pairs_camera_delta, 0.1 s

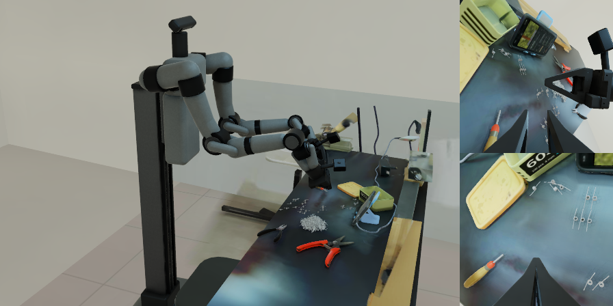R 356 123 1853, 58 58 57, -8 74 -67, 0. L 364 38 1978, 27 55 -79, -51 -61 -60, 17. Base. Camera 816, 0 -94 -34

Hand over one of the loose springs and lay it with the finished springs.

R: position x=+9 y=-12 z=-2 rotation rx=+6.4 ry=-0.6 rz=-5.6 | L: position x=+0 y=+0 z=+0 grip=+1 | base forward=+0 left=+0 turn_left=+0.0
